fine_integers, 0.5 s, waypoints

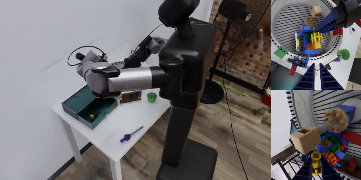R 399 -65 150, 55 50 -67, -63 -28 -72, 17. L 392 40 208, -11 -66 -74, -88 -29 39, 13. Camera -151 858 1044, 31 -65 -70, -90 -44 1
39928,-6464,15040,-20099,11697,-3068,1748,39235,3995,20753,20666,-12973,3618,1257

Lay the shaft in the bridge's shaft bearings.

39849,-6405,14701,-19937,11739,-2775,0,39228,3993,20743,20663,-12975,3616,1179
